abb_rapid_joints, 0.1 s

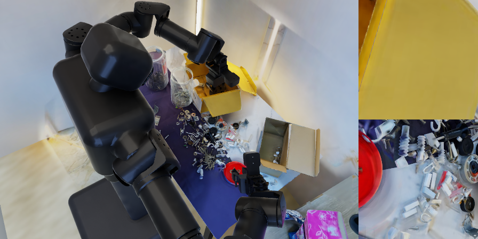R joints -31 -91 61 -116 -45 8 33, 354 -280 50, 24 62 -74, 93 -36 0, 26. L joints -83 29 -96 -90 30 59 -50, 497 80 35, 1 -18 -98, -100 -6 0, 16. Camera -70 -553 1097, 27 48 -83, 86 -51 -1
T_ROB_R: MoveAbsJ [-30.5,-90.9,61.3,-116.3,-45.0,8.3,33.3], vmax, fine, tool0;
T_ROB_R: g_MoveTo 26.2;
T_ROB_L: MoveAbsJ [-83.5,28.8,-95.6,-90.4,29.5,58.7,-49.8], vmax, fine, tool0;
T_ROB_L: g_MoveTo 15.5;

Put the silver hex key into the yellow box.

T_ROB_R: g_MoveTo 25.8;
T_ROB_L: MoveAbsJ [-83.6,28.4,-95.6,-90.4,29.7,59.6,-49.4], vmax, fine, tool0;
T_ROB_L: g_MoveTo 28.3;
